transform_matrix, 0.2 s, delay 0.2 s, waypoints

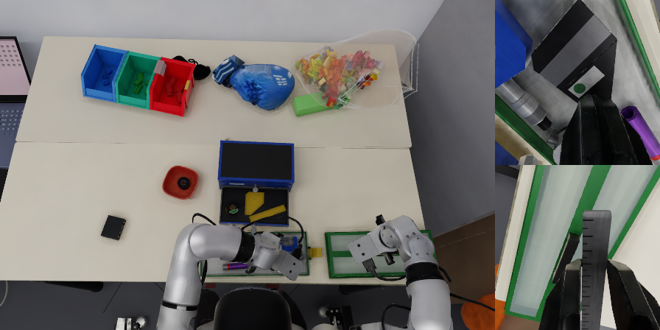R 233 -299 108, 2 0 -100, 91 42 2, 16. L 202 -33 33, 0 0 -100, -88 47 0, 0. Camera 63 20 1018, 37 0 -93, 3 -100 2
right matrix: -0.415 0.910 0.017 0.233 0.910 0.415 0.002 -0.299 -0.005 0.017 -1.000 0.108; gripper: 0.016
left matrix: -0.472 -0.882 -0.002 0.202 -0.882 0.472 -0.004 -0.033 0.004 0.000 -1.000 0.033; gripper: 0.000

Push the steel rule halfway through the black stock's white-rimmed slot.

right matrix: -0.420 0.907 0.015 0.233 0.908 0.420 0.004 -0.298 -0.002 0.015 -1.000 0.107; gripper: 0.000
left matrix: -0.476 -0.879 0.003 0.203 -0.879 0.476 -0.005 -0.034 0.002 -0.005 -1.000 0.033
